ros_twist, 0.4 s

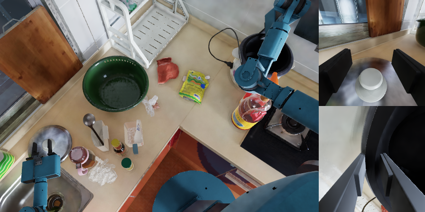R 528 -673 207, 32 -21 -92, -78 50 -38, 19. L 685 437 85, 92 -36 -14, -36 -93 0, 56. Camera 207 139 1074, 32 -22 -92, -56 -83 0

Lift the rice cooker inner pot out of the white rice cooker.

right_twist: {linear: {x: 0.000, y: -0.002, z: 0.016}, angular: {x: 0.00, y: 0.00, z: 0.00}}
right_gripper: {position: 0.000}
left_twist: {linear: {x: 0.000, y: 0.000, z: 0.000}, angular: {x: 0.00, y: 0.00, z: 0.00}}
left_gripper: {position: 0.056}
